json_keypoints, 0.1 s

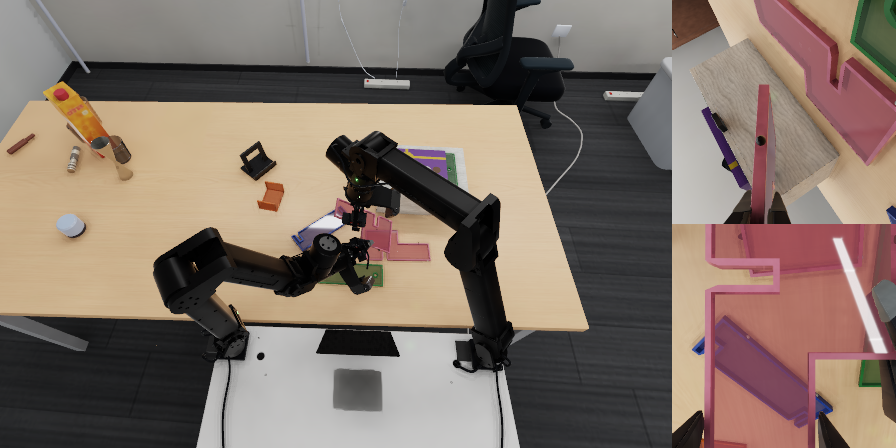R 307 18 136, 9 11 -99, -99 10 -8, 52. L 243 -22 90, 59 -72 -37, 13 53 -84, 6. Camera -189 31 905, 51 3 -86, 4 -100 -2
{"right": {"points": [296.4, 4.8, 255.2, 342.9, 14.4, 139.2, 271.0, 21.9, 133.7]}, "left": {"points": [172.5, 64.2, 134.3, 245.1, -14.9, 79.2, 241.9, -28.8, 101.0]}}

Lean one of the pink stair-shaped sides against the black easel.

{"right": {"points": [296.4, 4.8, 255.2, 325.4, 16.2, 137.9, 288.5, 20.1, 135.0]}, "left": {"points": [172.4, 64.4, 134.1, 244.6, -16.3, 81.5, 242.1, -26.9, 98.2]}}
